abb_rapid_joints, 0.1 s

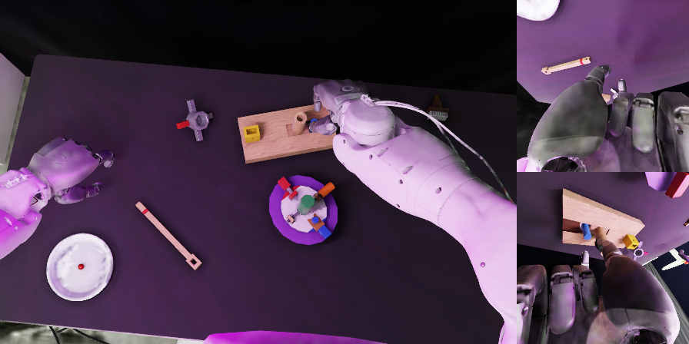R joints 100 -11 -42 60 -51 -4 -20, 599 -32 89, 2 18 -98, -99 11 0, 24, tips -46 -78 198, -42 -110 198, -24 -78 97, -4 -79 90, 16 -86 80. L joints 129 -52 -93 90 -78 -40 11, 429 388 81, 14 -9 -99, 97 -20 15, 32, tips -45 80 195, -43 120 195, -24 82 99, -5 83 92, 16 87 82. Camera 238 50 953, 26 3 -97, 11 -99 0
T_ROB_R: MoveAbsJ [100.1,-11.4,-42.4,60.5,-50.8,-4.2,-20.1], vmax, fine, tool0;
T_ROB_R: g_MoveTo 24.2;
T_ROB_R: Set_thumb [-46.2,-78.4,198.0];
T_ROB_R: Set_index [-42.4,-110.3,197.7];
T_ROB_R: Set_middle [-24.5,-78.1,96.7];
T_ROB_R: Set_ring [-3.5,-79.3,90.3];
T_ROB_R: Set_little [15.7,-86.0,80.0];
T_ROB_L: MoveAbsJ [129.0,-52.2,-93.3,89.6,-77.7,-40.2,11.2], vmax, fine, tool0;
T_ROB_L: g_MoveTo 31.7;
T_ROB_L: Set_thumb [-44.9,79.6,194.9];
T_ROB_L: Set_index [-43.5,119.7,195.0];
T_ROB_L: Set_middle [-24.3,81.6,99.0];
T_ROB_L: Set_ring [-4.6,82.8,92.3];
T_ROB_L: Set_little [15.7,87.2,81.8];

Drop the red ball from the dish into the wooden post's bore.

T_ROB_R: g_MoveTo 26.8;
T_ROB_R: Set_thumb [-45.7,-79.3,197.6];
T_ROB_R: Set_index [-42.1,-109.4,197.4];
T_ROB_L: MoveAbsJ [134.2,-59.6,-104.5,90.8,-86.7,-44.6,20.4], vmax, fine, tool0;
T_ROB_L: g_MoveTo 34.0;
T_ROB_L: Set_thumb [-44.6,80.5,194.6];
T_ROB_L: Set_middle [-24.4,81.7,98.9];
T_ROB_L: Set_ring [-4.7,82.8,92.3];
